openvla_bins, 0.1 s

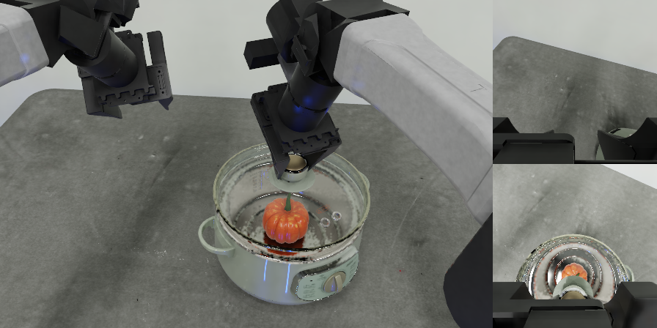R 68 7 578, -16 38 91, 93 -24 27, 42. L -166 -87 630, 2 3 100, 98 -18 -2, 74. Camera 601, 0 -74 -67

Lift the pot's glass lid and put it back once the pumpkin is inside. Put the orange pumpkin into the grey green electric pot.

128 129 128 128 128 128 0 127 127 128 128 128 127 255
